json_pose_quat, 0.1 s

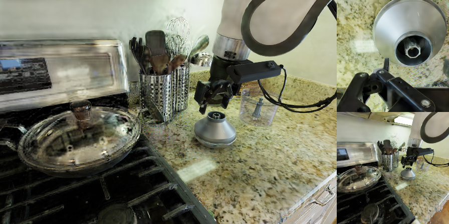R 592 157 100, 19 -1 -98, 1 100 0, 79. Camera 215 506 345, 79 -41 -46, -46 -89 1
{"arm": {"position": [0.592, 0.157, 0.100], "rotation": [0.094, 0.003, 0.996, -0.003], "gripper": 0.079}}

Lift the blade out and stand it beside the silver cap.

{"arm": {"position": [0.588, 0.127, 0.142], "rotation": [0.087, 0.000, 0.996, 0.002], "gripper": 0.073}}
